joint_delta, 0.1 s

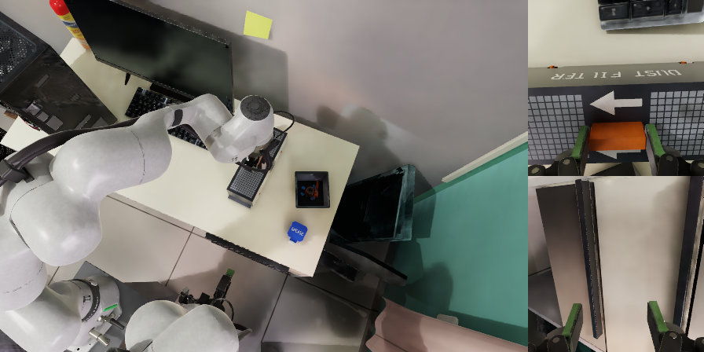R joints 63 39 10 -150 -117 116 98, 244 -21 -72, 81 7 -58, 57 5 82, 60. L joints -6 32 -17 -102 11 132 -118, 613 62 108, -1 -1 -100, 100 2 -1, 50. Camera 294 -122 1147, 26 13 -96, 47 -88 1

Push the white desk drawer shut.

R500500500500500500500501 L498517501528502487507460
